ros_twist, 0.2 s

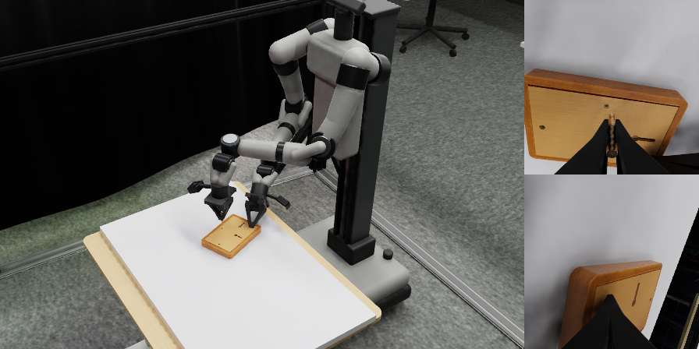R 382 70 29, 61 51 -60, 46 39 80, 0. L 465 19 66, 0 0 -100, -86 -50 0, 6. Camera 1241 1370 1292, -47 -68 -56, -82 57 0

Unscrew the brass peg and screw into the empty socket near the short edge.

right_twist: {linear: {x: 0.003, y: -0.004, z: 0.003}, angular: {x: 0.00, y: -0.03, z: -0.03}}
right_gripper: {position: 0.000}
left_twist: {linear: {x: 0.035, y: 0.046, z: 0.040}, angular: {x: 0.00, y: -0.02, z: -0.04}}
left_gripper: {position: 0.000}
